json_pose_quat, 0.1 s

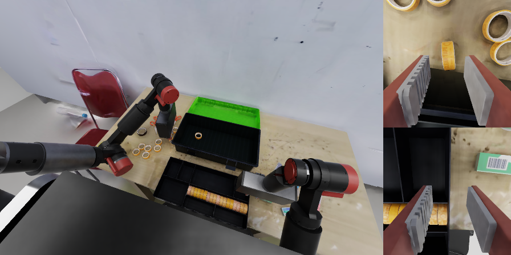R 318 -131 83, 14 0 -99, 0 -100 0, 29. L 482 251 70, 0 0 -100, 99 17 0, 27. Base. Head 18 52. Camera 106 18 660, 59 20 -78, 30 -95 -1
{"right": {"position": [0.318, -0.131, 0.083], "rotation": [0.002, 0.997, -0.002, 0.071], "gripper": 0.029}, "left": {"position": [0.482, 0.251, 0.070], "rotation": [0.001, 0.645, 0.764, 0.000], "gripper": 0.027}, "base": [0.000, 0.000, 0.000], "head": [0.314, 0.908]}

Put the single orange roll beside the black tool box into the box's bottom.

{"right": {"gripper": 0.028}, "left": {"position": [0.482, 0.251, 0.067], "gripper": 0.028}, "head": [0.314, 0.906]}
